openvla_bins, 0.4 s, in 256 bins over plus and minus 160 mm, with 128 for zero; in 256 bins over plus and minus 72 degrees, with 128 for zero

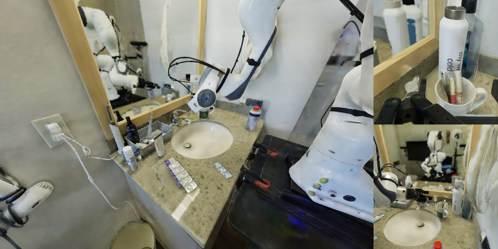R 103 -185 787, 9 -26 96, 100 6 -8, 83. Camera 440, 0 -86 -51

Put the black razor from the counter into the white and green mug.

128 128 128 128 128 128 254
